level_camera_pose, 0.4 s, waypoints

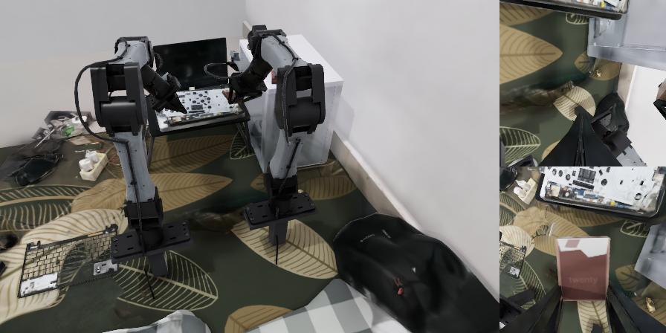R -32 570 933, -47 85 24, 78 27 57, 43. L -195 588 900, 55 81 18, 77 -58 26, 0. Camera 942, 1 67 74, 100 -1 0
R492642483453585524578527557043 L451647475555581518577442526000

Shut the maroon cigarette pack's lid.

R504632488470591528591519536040 L450648476555582516578443526000
